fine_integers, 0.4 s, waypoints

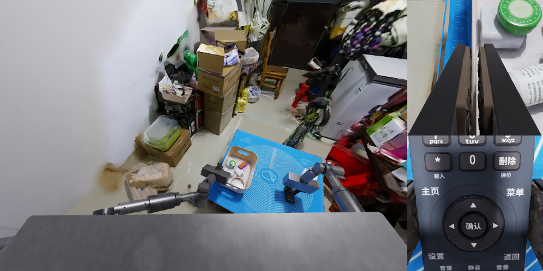R 399 -542 22, 0 0 -100, -37 -93 0, 47. L 520 -112 107, 67 -38 -64, -45 -89 7, 2. Base. Camera 84 1 912, 66 0 -75, -1 -100 -1
39916,-54236,2250,30810,-5981,-15,4663,51986,-11196,10696,25706,-5714,11815,216,0,0,0

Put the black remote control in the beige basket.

39958,-53985,3541,30824,-5918,-46,284,51981,-11216,10696,25712,-5694,11815,0,0,1,5
